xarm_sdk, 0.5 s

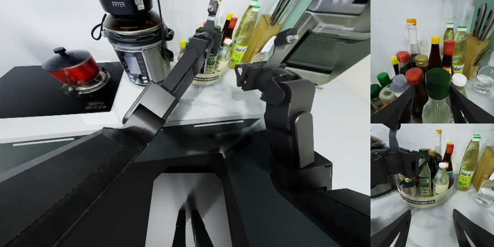R 562 -179 216, 96 20 -20, 20 -98 0, 59. L 772 -98 226, 89 -45 -9, -46 -89 -1, 49. Base. Camera 220 27 424, 50 0 -87, 0 -100 0
right.set_servo_cartesian([562.1, -179.0, 216.4, 179.0, -78.3, 12.8])
right.set_gripper_position(502)
left.set_servo_cartesian([772.0, -97.7, 226.0, -172.1, -84.7, -35.1])
left.set_gripper_position(420)
base.move(0.0, 0.0, 0.0)

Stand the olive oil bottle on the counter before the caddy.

right.set_servo_cartesian([562.2, -178.9, 216.6, 179.0, -78.3, 12.8])
right.set_gripper_position(503)
left.set_servo_cartesian([786.1, -111.4, 227.7, -180.4, -84.9, -27.2])
left.set_gripper_position(81)
base.move(-0.2, 0.0, 0.0)
